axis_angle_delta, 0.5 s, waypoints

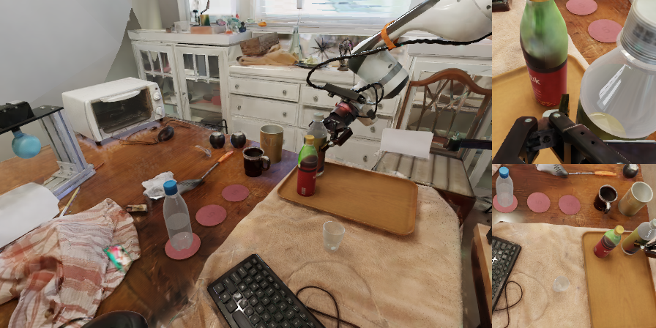R 590 -233 129, 40 71 -58, 87 -50 0, 72. Camera 378 525 532, 45 -72 -53, -85 -52 -2

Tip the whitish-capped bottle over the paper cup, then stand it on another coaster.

position: 0.2 -0.2 0.5; rotation: -0.61 -0.76 -0.22 0.1; gripper: 2.4
